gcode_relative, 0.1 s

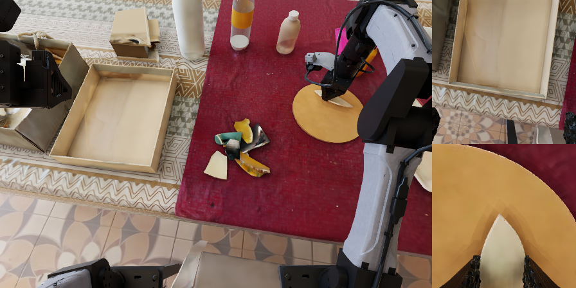R 483 -322 23, -3 0 -100, 80 -61 -3, 33. L 272 272 298, 45 -1 -89, -1 -100 1, 94. Camera 61 10 552, 44 0 -90, -1 -100 0

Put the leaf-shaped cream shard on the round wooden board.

T1 G91 G1 X-1.5 Y0.5 Z-3.8 A0.0 B0.5 C0.1 S29.3
